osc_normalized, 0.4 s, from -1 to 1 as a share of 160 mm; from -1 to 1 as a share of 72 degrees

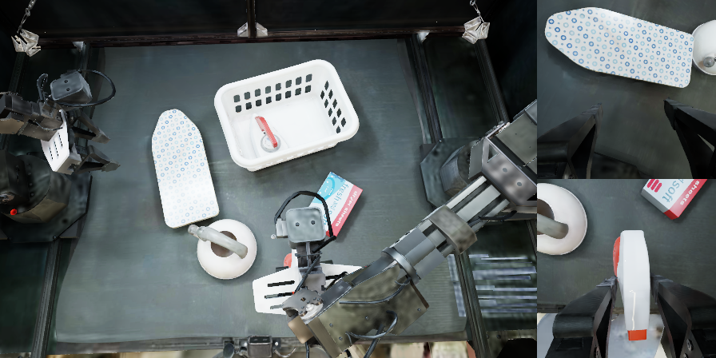R -198 -72 174, 35 0 -94, 7 -100 3, 28. L 40 276 152, 7 -57 -82, -87 -43 22, 62. Camera -250 -13 773, 34 -2 -94, -4 -100 1

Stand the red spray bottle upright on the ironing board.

[0.002, 0.006, 0.044, -0.002, 0.005, 0.012, 1.00, 0.000, 0.000, 0.000, 0.000, 0.000, 0.000, -1.00]
